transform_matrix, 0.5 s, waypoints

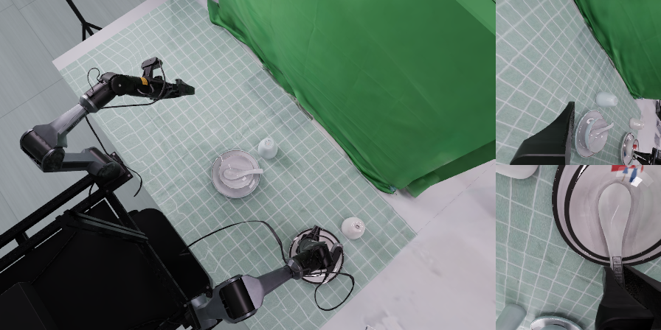R 376 -332 85, 7 18 -98, -89 -43 -14, 15. L 347 278 244, 69 -27 -68, 43 -60 67, 97. Camera 195 -275 1318, 16 21 -97, 79 -61 0
right matrix: 0.450 -0.890 0.069 0.376 -0.884 -0.433 0.177 -0.332 -0.128 -0.141 -0.982 0.085; gripper: 0.015
left matrix: 0.589 0.426 0.686 0.347 0.750 -0.604 -0.269 0.278 0.299 0.674 -0.676 0.244; gripper: 0.097

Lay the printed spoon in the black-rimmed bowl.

right matrix: 0.450 -0.889 0.081 0.375 -0.886 -0.432 0.170 -0.333 -0.116 -0.148 -0.982 0.092; gripper: 0.028
left matrix: 0.589 0.426 0.687 0.347 0.750 -0.604 -0.269 0.278 0.300 0.674 -0.675 0.244; gripper: 0.099
